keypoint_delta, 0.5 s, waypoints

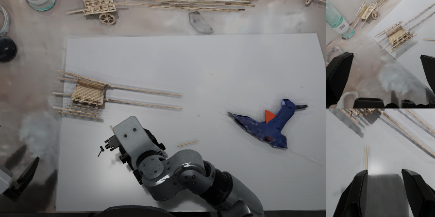R -25 824 74, -33 79 51, 84 0 54, 38. L -223 695 44, 44 48 76, 70 35 -63, 81. Camera 876, 5 99 16, 100 -5 0

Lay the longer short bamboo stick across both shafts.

R477502495506500508501499500 L500500500503502497497498503
